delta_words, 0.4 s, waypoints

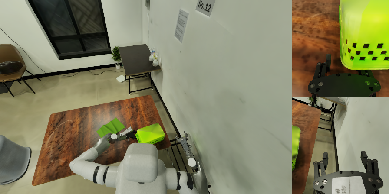R 333 1041 470, -14 15 98, 90 -39 18, 69. L -66 1199 540, 82 42 38, 43 -1 -90, 46. Camera 1226, 2 75 66, 100 -2 0

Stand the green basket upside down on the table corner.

R right 0 open 1 L left 24 down 8 near 11 tipnear 1 tipleft 2 open 1
